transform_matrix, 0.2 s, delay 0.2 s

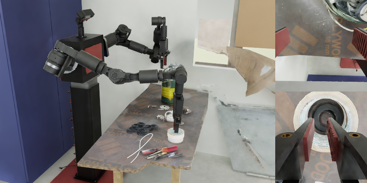R 633 -189 69, -5 10 -99, 40 -91 -11, 19. L 373 472 247, 1 2 -100, 1 -100 -2, 86. Camera 939 -1676 849, -32 88 -34, 94 34 0
right matrix: 0.915 0.400 -0.045 0.633 0.403 -0.909 0.104 -0.189 0.001 -0.114 -0.993 0.069; gripper: 0.019
left matrix: 1.000 0.007 0.015 0.373 0.006 -1.000 0.015 0.472 0.015 -0.015 -1.000 0.247; gripper: 0.086

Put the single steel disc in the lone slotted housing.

right matrix: 0.916 0.398 -0.046 0.633 0.401 -0.910 0.105 -0.189 0.000 -0.115 -0.993 0.091; gripper: 0.046
